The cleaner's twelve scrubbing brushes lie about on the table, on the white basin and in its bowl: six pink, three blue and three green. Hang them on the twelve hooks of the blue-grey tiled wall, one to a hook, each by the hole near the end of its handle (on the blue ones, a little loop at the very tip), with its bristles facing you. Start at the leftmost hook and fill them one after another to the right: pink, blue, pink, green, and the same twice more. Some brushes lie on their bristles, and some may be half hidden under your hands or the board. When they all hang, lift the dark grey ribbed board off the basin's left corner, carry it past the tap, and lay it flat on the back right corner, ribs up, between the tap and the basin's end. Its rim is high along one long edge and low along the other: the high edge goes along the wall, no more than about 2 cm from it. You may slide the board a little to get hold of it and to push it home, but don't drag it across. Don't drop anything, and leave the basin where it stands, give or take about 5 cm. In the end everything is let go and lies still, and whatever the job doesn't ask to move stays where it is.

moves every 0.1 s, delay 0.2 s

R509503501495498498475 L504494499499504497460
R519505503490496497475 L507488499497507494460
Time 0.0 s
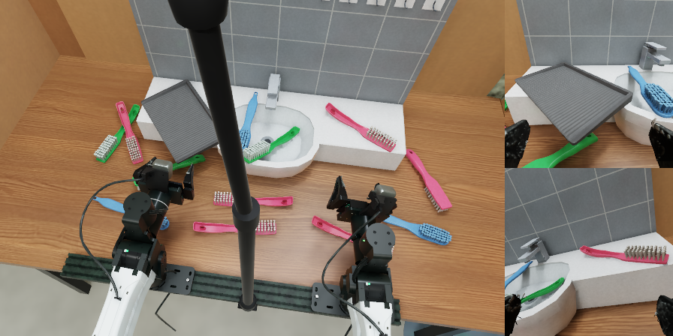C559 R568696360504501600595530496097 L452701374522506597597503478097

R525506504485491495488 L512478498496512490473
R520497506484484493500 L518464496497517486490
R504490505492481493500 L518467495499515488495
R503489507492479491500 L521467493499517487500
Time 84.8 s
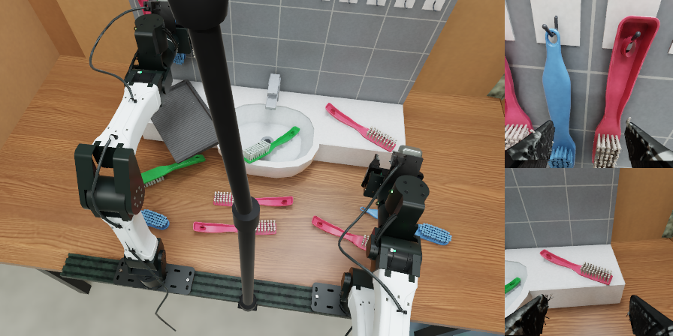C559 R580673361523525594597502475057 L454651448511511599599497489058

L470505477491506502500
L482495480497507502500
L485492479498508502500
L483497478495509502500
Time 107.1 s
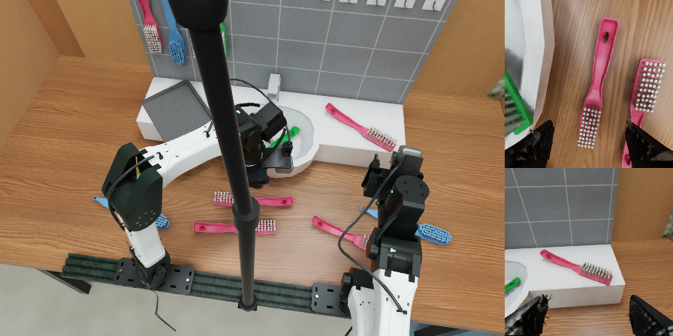C559 R580673361523525594597502475057 L503713367515599507506506400059

L510526494496508506500
L510521497498507503500
L510516499500505501500
L508514500501504500500
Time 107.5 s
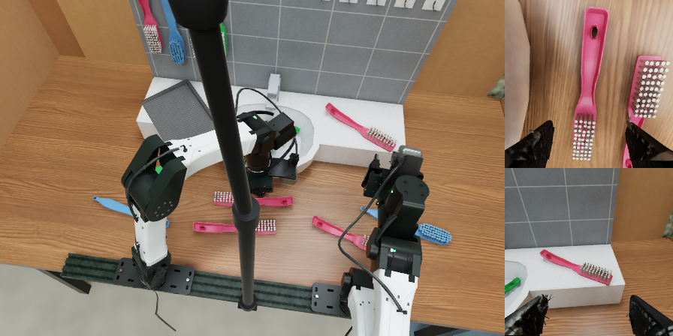C559 R580673361523525594597502475057 L505722366506600500499500400059

L506514499500504501500
L504515497500504501500
L503516496499504502500
L502516495499504502500
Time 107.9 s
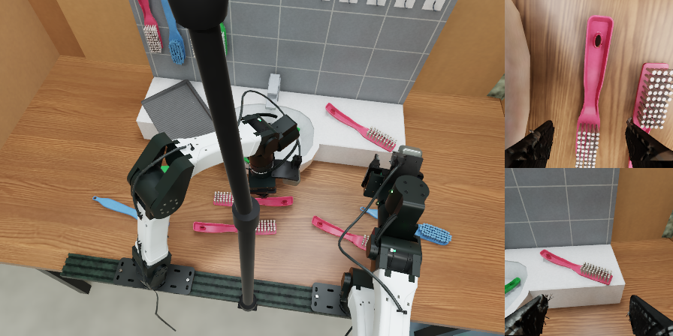C559 R580673361523525594597502475057 L507725367507600500498500400059

L501518494499504503500
L500516493499504502500
L498514492499504503500
L498512492498504503500
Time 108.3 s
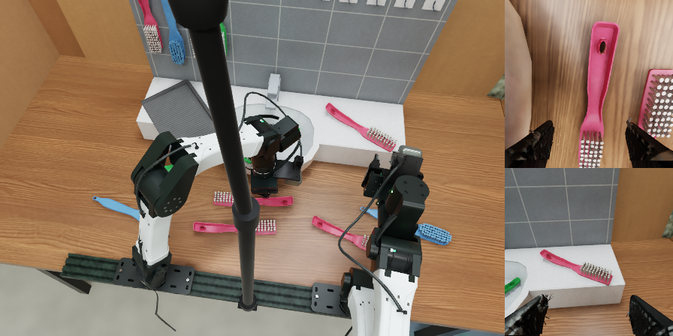C559 R580673361523525594597502475057 L509727368508600501498501400059

L498511493499503502500
L498510493499503502500
L498510493499503502500
L499507494499503502500
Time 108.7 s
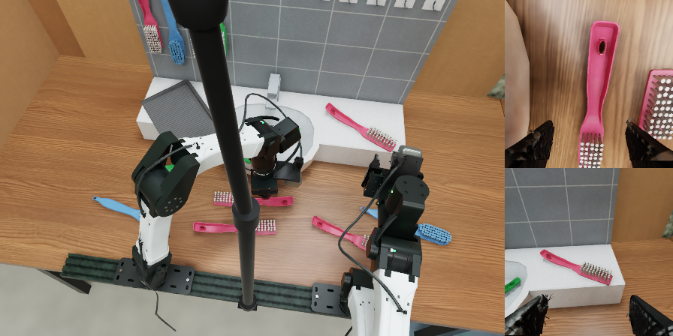C559 R580673361523525594597502475057 L508728368507600500497501400059

L500505496
L499503498
hold
hold
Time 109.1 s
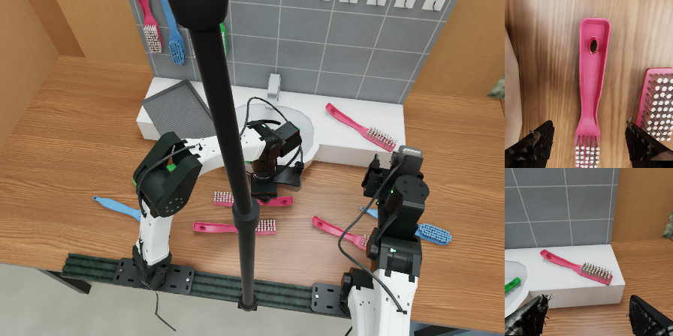C559 R580673361523525594597502475057 L508730366506600499495499400059

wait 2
L503513500500500499500
L505523500499501498500
L503528498
L501522496497501500500
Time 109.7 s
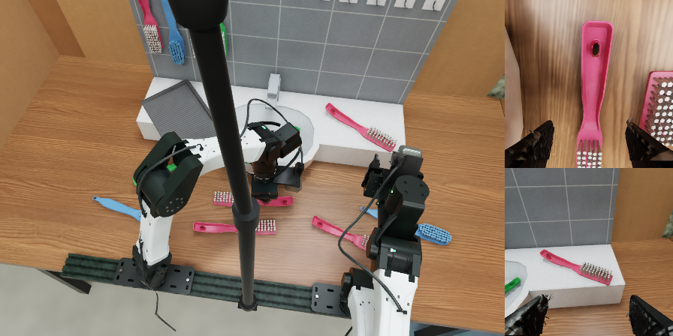C559 R580673361523525594597502475057 L509732367507600501494501400059

L502516496
L503512497
L503512496
L503511496
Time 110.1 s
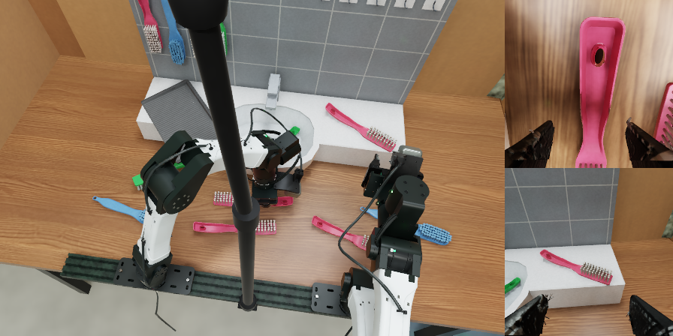C559 R580673361523525594597502475057 L509740367507600500494501400059

L503510495
L503509496
L502509496
L502508496
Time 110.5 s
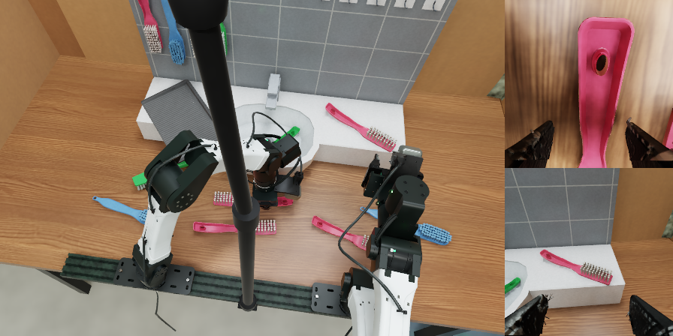C559 R580673361523525594597502475057 L510743367507600500493501400059

L502505496
L503503496
L503501496498500498495
L503500496498500498495
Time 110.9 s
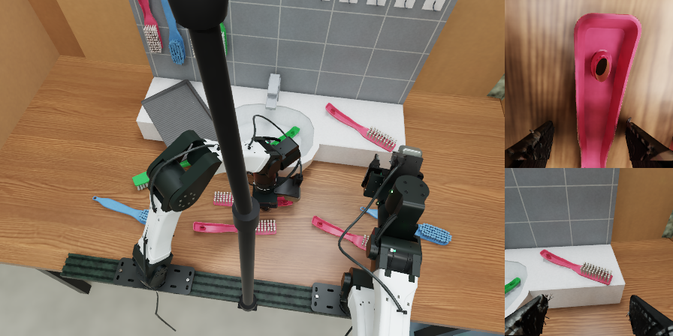C559 R580673361523525594597502475057 L510746367506600500493500400059

L502500496498501499492
L502500496498500499492
L502501496498500499492
L501500496498500499492
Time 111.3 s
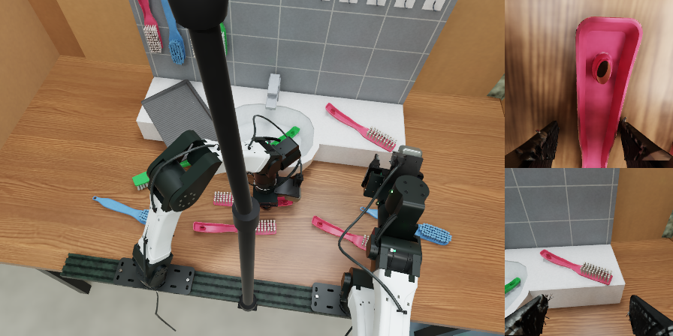C559 R580673361523525594597502475057 L510746367507600500493501400050

L501500496498500499492
L501501497498500499492
L501500497498500499492
L500501497499500500492
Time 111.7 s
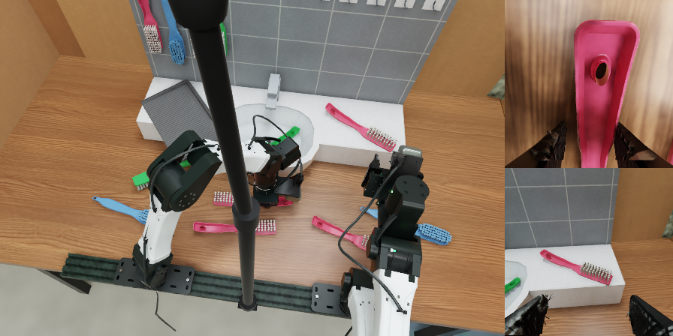C559 R580673361523525594597502475057 L510746367507600500493500400038

L500501497499500500492
L499501498499500500492
L499501498499500500492
L499501498499500500492
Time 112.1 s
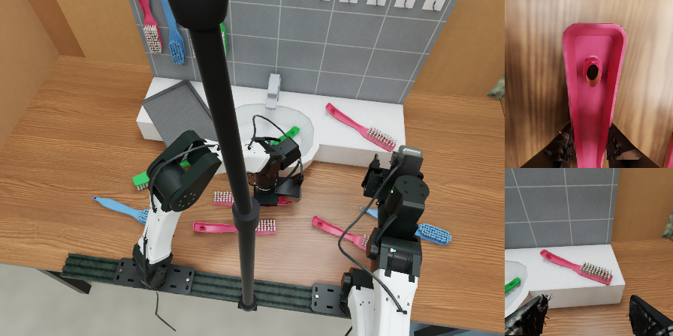C559 R580673361523525594597502475057 L511746366508600499493500400027

L499501498499500500495
L499501498499500500495
L499501498499500500506
L499501498
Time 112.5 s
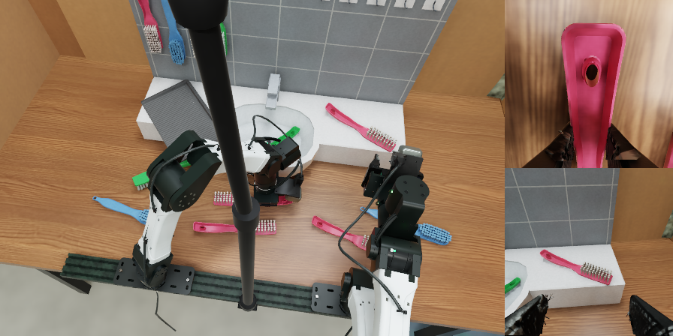C559 R580673361523525594597502475057 L511746366508600499493500400026

L499501498
L499501498
L499501498
L499501498
L499501498
L499501498
L498488490
L497475481
L495453478502498497500
L497432484506495493500
